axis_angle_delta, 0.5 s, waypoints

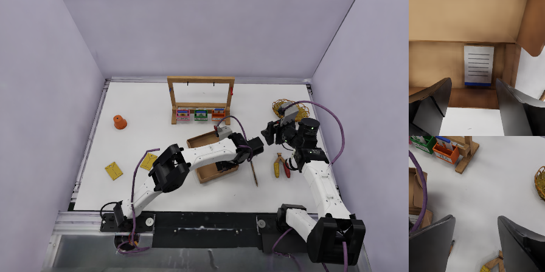R 330 -253 201, 81 40 -42, 44 -90 0, 56. L 248 -79 56, 44 23 -87, 39 -92 -4, 63. Camera -149 10 974, 50 0 -87, 1 -100 1

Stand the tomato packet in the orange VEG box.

right gripper: 5.7
left position: 1.9 0.3 -2.5; rotation: -0.82 -0.36 -0.43 2.5; gripper: 6.2
